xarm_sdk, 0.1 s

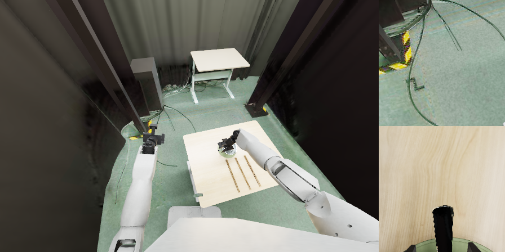R 565 -208 77, -19 43 -88, 92 40 0, 35. L 590 295 274, 79 10 -61, 0 -99 -15, 90. Base. Camera 159 59 999, 57 0 -82, 0 -100 1
right.set_servo_cartesian([564.8, -208.1, 77.0, 179.9, -28.2, 113.4])
right.set_gripper_position(330)
left.set_servo_cartesian([590.4, 295.3, 273.8, -166.0, -51.1, -10.8])
left.set_gripper_position(845)
base.move(0.0, 0.0, 0.0)

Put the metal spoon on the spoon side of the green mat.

right.set_servo_cartesian([565.1, -211.3, 76.1, 180.1, -28.1, 113.3])
right.set_gripper_position(0)
left.set_servo_cartesian([590.3, 295.4, 273.8, -166.0, -51.1, -10.8])
left.set_gripper_position(844)
base.move(-0.1, 0.3, 0.0)
